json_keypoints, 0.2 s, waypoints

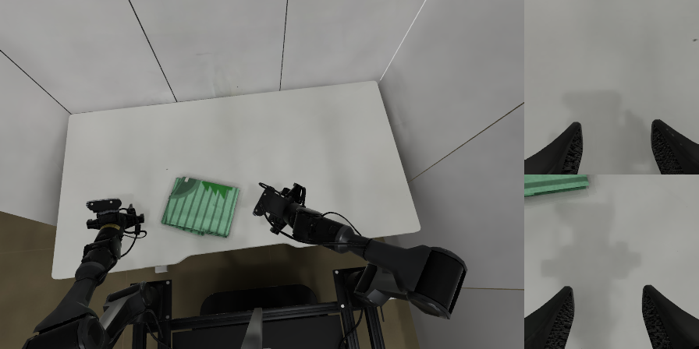R 233 -87 149, 46 21 -86, 81 -51 30, 49. L 253 383 111, 66 20 -73, 9 -98 -18, 50. Camera 19 -30 983, 34 -2 -94, -6 -100 0
{"right": {"points": [178.5, -112.3, 253.1, 205.3, -69.1, 139.0, 261.0, -104.3, 159.6]}, "left": {"points": [173.7, 359.1, 198.0, 256.1, 348.6, 104.6, 249.7, 417.0, 117.3]}}

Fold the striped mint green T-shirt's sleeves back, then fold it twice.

{"right": {"points": [200.3, -169.6, 265.2, 223.4, -116.2, 154.6, 276.3, -160.5, 166.4]}, "left": {"points": [173.7, 359.1, 197.9, 256.1, 348.6, 104.5, 249.6, 417.0, 117.2]}}
